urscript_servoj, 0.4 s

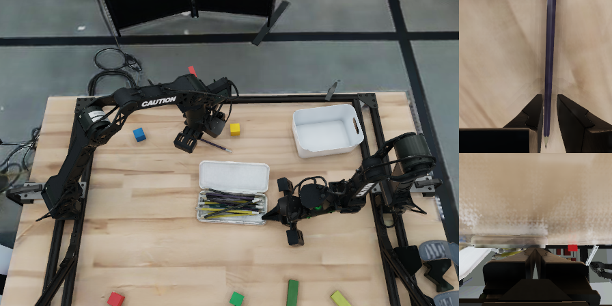R joints 5 106 14 63 1 0, -35 -107 22, -8 87 -49, -100 -9 0, 0. L joints 33 131 103 -63 -1 59, 235 94 28, 0 3 -100, -90 43 2, 11. Camera -302 -3 1035, 42 0 -91, -2 -100 -1
servoj([0.0937, 1.8487, 0.2418, 1.0929, 0.0121, 0.0008]) # right
rq_move(255) # right
servoj([0.5754, 2.2920, 1.8036, -1.1026, -0.0186, 1.0233]) # left
rq_move(219) # left

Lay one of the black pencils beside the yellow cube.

servoj([0.0950, 1.8240, 0.2470, 1.0255, 0.0139, 0.0022]) # right
servoj([0.5120, 2.2649, 1.9794, -1.2052, 0.0371, 0.8124]) # left
rq_move(220) # left
